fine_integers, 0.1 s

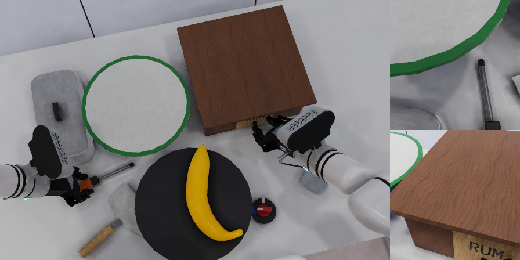R 405 -200 61, 68 27 -68, 36 -93 0, 32. L 388 195 17, 8 -43 -90, -98 -18 0, 29. Camera 109 27 1024, 32 -8 -94, -25 -97 0
40466,-20035,6062,-27073,-5097,-11739,3167,38783,19504,1683,21611,-17994,4902,2949

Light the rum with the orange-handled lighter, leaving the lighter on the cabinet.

40878,-19970,6135,-27066,-5092,-11741,3212,38780,19501,1681,21609,-18009,4895,3040
